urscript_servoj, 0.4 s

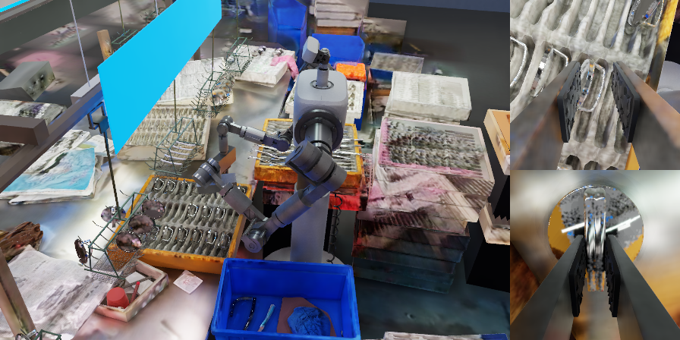R joints 123 -96 -82 -72 -10 104 16, 457 -284 122, 0 1 -100, -36 -93 -1, 12. L joints 52 94 104 89 -36 -110 -138, 412 54 288, 7 -50 -86, -97 -25 6, 22. Camera 36 1616 1520, 11 -82 -56, -99 -14 0
servoj([2.1472, -1.6835, -1.4385, -1.2521, -0.1660, 1.8131, 0.2734]) # right
rq_move(221) # right
servoj([0.9031, 1.6363, 1.8185, 1.5495, -0.6289, -1.9117, -2.4020]) # left
rq_move(194) # left

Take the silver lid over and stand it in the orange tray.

servoj([2.1488, -1.6825, -1.4441, -1.2514, -0.1647, 1.8139, 0.2795]) # right
rq_move(255) # right
servoj([1.1148, 1.6553, 1.4863, 1.5341, -0.8846, -1.8089, -2.4979]) # left
rq_move(163) # left
